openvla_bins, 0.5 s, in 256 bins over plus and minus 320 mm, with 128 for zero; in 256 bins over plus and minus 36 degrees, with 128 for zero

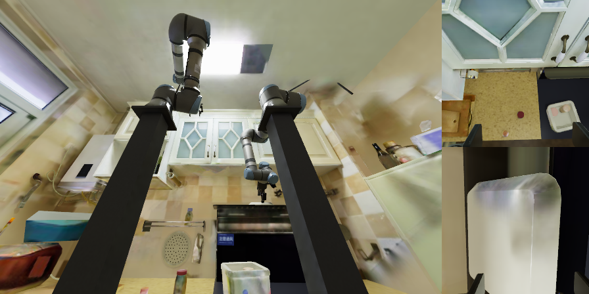R 329 431 1048, 0 96 28, 2 28 -96, 87. L -243 -283 1187, 1 100 -8, 100 -1 -1, 88. Camera 305, 0 -83 55

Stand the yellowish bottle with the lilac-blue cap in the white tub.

127 128 128 127 127 127 255 127 136 129 125 125 126 255
